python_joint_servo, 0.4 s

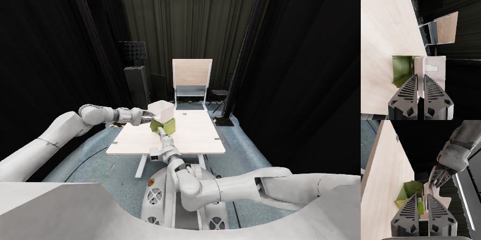R joints -51 -22 -96 -112 -41 -70 -15, 277 155 129, 91 41 -5, 7 -4 100, 35. L joints 82 56 -1 -107 -153 24 42, 363 209 181, 69 -55 -47, 37 -30 88, 20. Base. Camera -238 24 554, 84 0 -55, 0 -100 0
right.servo_j([-0.889, -0.380, -1.667, -1.953, -0.714, -1.214, -0.265])
right.gripper.move(0.035)
left.servo_j([1.431, 0.978, -0.018, -1.861, -2.679, 0.425, 0.728])
left.gripper.move(0.020)
base.move(0.000, 0.000, 0.000)

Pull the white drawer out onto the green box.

right.servo_j([-0.943, -0.357, -1.637, -1.895, -0.822, -1.188, -0.224])
right.gripper.move(0.036)
left.servo_j([1.429, 0.974, -0.012, -1.858, -2.671, 0.425, 0.725])
left.gripper.move(0.000)
